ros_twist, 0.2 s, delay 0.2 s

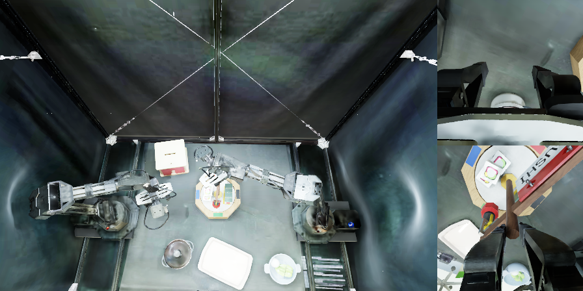R 115 -12 246, 0 0 -100, 62 -78 0, 15. L 54 246 152, -16 -7 -99, 40 -92 0, 57. Camera -206 -10 1247, 44 0 -90, 2 -100 1

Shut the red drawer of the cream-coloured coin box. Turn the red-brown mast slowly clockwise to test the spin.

right_twist: {linear: {x: -0.002, y: 0.000, z: -0.003}, angular: {x: 0.00, y: 0.00, z: -0.64}}
right_gripper: {position: 0.000}
left_twist: {linear: {x: 0.000, y: 0.000, z: 0.000}, angular: {x: 0.00, y: 0.00, z: 0.00}}
left_gripper: {position: 0.057}
